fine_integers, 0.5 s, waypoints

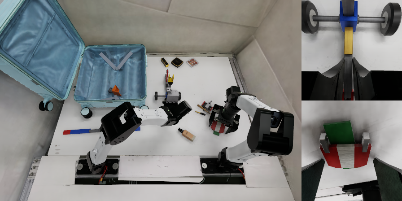R 199 -333 17, -2 1 -100, -48 -88 0, 91. L 322 -61 27, 84 0 -55, 0 -100 -1, 14. Camera -115 39 850, 51 0 -86, -1 -100 -1
19853,-33294,1740,-30416,7690,281,9125,32169,-6085,2744,-27533,168,-14899,1403

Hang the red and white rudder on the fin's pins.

20104,-33364,1698,-30420,7727,114,8769,32177,-6083,2740,-27528,169,-14914,0
